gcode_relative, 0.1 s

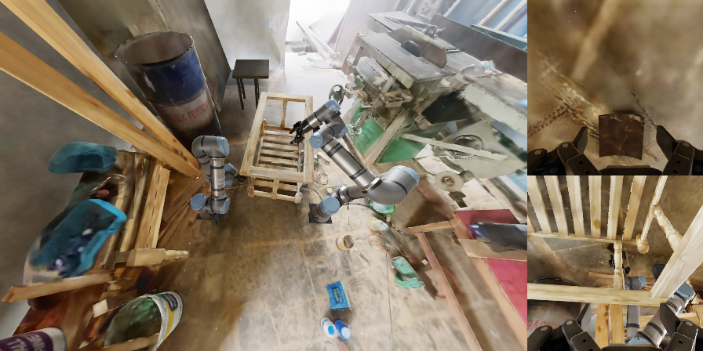R 362 -166 657, -1 61 -79, -100 0 1, 87. L 383 258 23, 15 -19 -97, 76 65 -1, 87. Camera -329 -19 1390, 49 2 -87, 3 -100 -1

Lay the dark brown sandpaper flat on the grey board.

T1 G91 G1 X0.0 Y0.0 Z0.0 A0.0 B0.0 C0.0 S87.6
T2 G91 G1 X0.2 Y0.1 Z-1.0 A0.0 B0.0 C0.0 S87.2
